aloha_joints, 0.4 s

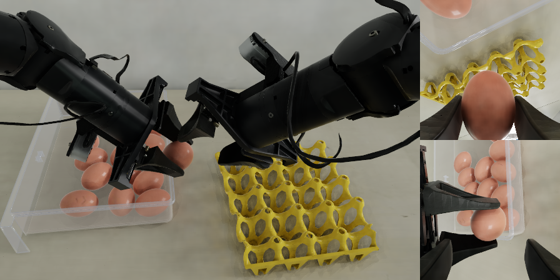R joints 31 98 -61 61 27 -14, 337 0 171, 34 64 -69, 6 -74 -67, 61. L joints -19 110 -72 -51 48 -57, 358 44 131, 9 -64 -76, 93 -21 29, 42. Camera 14 3 457, 75 -1 -66, -1 -100 1
[-0.333, 1.921, -1.251, -0.892, 0.840, -0.999, 0.43, 0.535, 1.710, -1.058, 1.067, 0.465, -0.242, 0.62]

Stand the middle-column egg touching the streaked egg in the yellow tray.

[-0.335, 1.914, -1.243, -0.901, 0.832, -1.010, 0.36, 0.536, 1.709, -1.061, 1.079, 0.470, -0.253, 0.61]
